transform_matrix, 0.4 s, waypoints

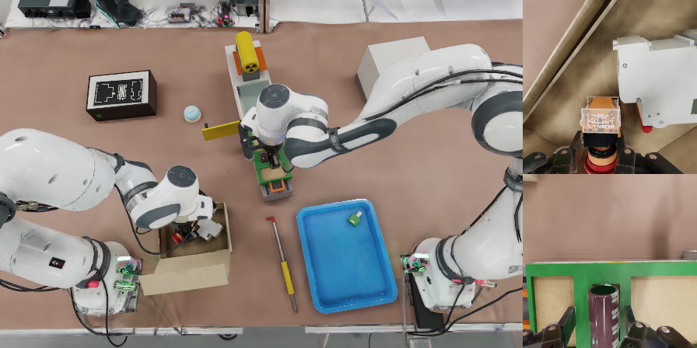R 333 -5 105, 1 0 -100, 97 23 1, 52. L 90 296 24, -24 22 -95, -66 -76 -1, 34. Camera -86 18 1053, 35 1 -94, -1 -100 -1
right matrix: -0.235 0.972 0.006 0.333 0.972 0.235 -0.001 -0.005 -0.002 0.005 -1.000 0.105; gripper: 0.052
left matrix: 0.716 -0.656 -0.240 0.090 -0.617 -0.755 0.221 0.296 -0.326 -0.010 -0.945 0.024; gripper: 0.034

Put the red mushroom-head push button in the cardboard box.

right matrix: -0.233 0.972 0.005 0.336 0.972 0.233 0.001 -0.003 0.000 0.005 -1.000 0.107; gripper: 0.012
left matrix: 0.713 -0.663 -0.226 0.093 -0.629 -0.748 0.210 0.296 -0.309 -0.007 -0.951 0.022; gripper: 0.047
